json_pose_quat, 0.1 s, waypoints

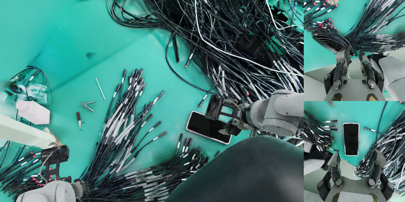R 241 -274 121, 32 21 -92, 59 -81 2, 90. L 319 221 178, 14 -6 -99, -35 -94 0, 22. Camera 208 35 1018, 23 -15 -96, -56 -83 0
{"right": {"position": [0.241, -0.274, 0.121], "rotation": [0.050, -0.931, -0.308, -0.188], "gripper": 0.090}, "left": {"position": [0.319, 0.221, 0.178], "rotation": [0.015, 0.981, -0.175, 0.075], "gripper": 0.022}}

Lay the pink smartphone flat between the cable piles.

{"done": true}
